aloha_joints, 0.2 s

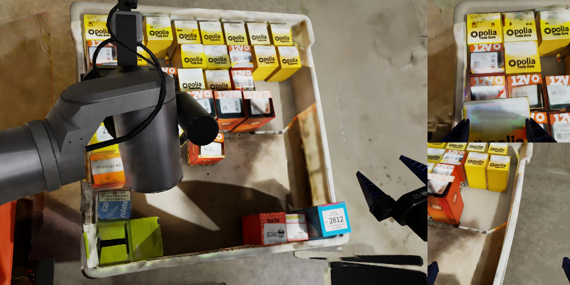R joints 49 -55 1 -131 -18 9 -70, 248 -322 239, 79 21 -57, 27 -96 2, 103. L joints -43 46 -63 -113 13 77 8, 420 146 197, 61 2 -79, 5 -100 1, 47. Camera 139 210 845, 23 -31 -92, -7 -95 31
[-0.745, 0.811, -1.096, -1.973, 0.231, 1.336, 0.144, 0.46, 0.851, -0.958, 0.019, -2.292, -0.319, 0.163, -1.222, 1.00]

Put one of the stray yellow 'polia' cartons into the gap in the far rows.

[-0.835, 0.692, -1.111, -1.773, 0.272, 1.291, 0.169, 0.39, 0.851, -0.958, 0.019, -2.292, -0.319, 0.163, -1.222, 1.00]
